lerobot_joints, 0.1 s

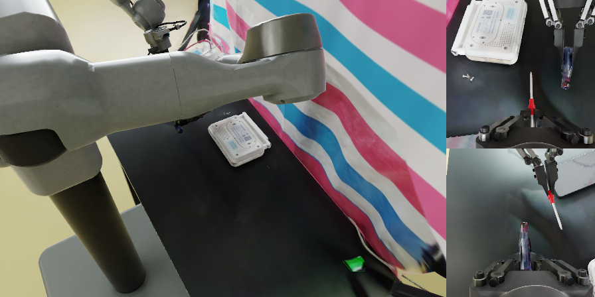R joints 30 72 -101 99 90 -23 -8, 317 113 70, -15 48 -87, 97 -8 -21, 17. L joints -39 -31 115 -101 -46 5 26, 369 212 67, 5 -50 -87, -100 -9 -1, 6. Camera 53 -607 867, 32 55 -77, 86 -51 0
{"right_j1.pos": 29.7, "right_j2.pos": 71.8, "right_j3.pos": -101.3, "right_j4.pos": 99.4, "right_j5.pos": 90.4, "right_j6.pos": -22.9, "right_j7.pos": -8.2, "right_grip.pos": 19, "left_j1.pos": -38.6, "left_j2.pos": -31.2, "left_j3.pos": 115.0, "left_j4.pos": -100.7, "left_j5.pos": -45.8, "left_j6.pos": 5.1, "left_j7.pos": 26.5, "left_grip.pos": 7}

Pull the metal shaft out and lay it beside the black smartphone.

{"right_j1.pos": 27.1, "right_j2.pos": 76.5, "right_j3.pos": -100.5, "right_j4.pos": 97.3, "right_j5.pos": 92.6, "right_j6.pos": -23.0, "right_j7.pos": -5.0, "right_grip.pos": 0, "left_j1.pos": -36.8, "left_j2.pos": -30.6, "left_j3.pos": 113.8, "left_j4.pos": -102.0, "left_j5.pos": -50.0, "left_j6.pos": 8.5, "left_j7.pos": 21.3, "left_grip.pos": 0}
